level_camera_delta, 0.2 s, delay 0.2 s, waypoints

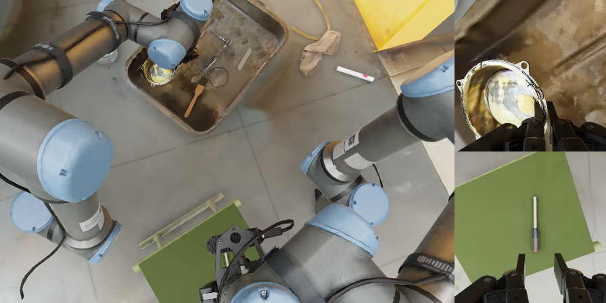R 71 651 -94, 0 100 0, 98 0 20, 31. L -91 956 511, -25 97 0, 93 24 29, 6. Camera 1063, 8 97 23, 100 -9 0

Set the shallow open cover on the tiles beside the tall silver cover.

R500501500500500500501 L447450495500501500494
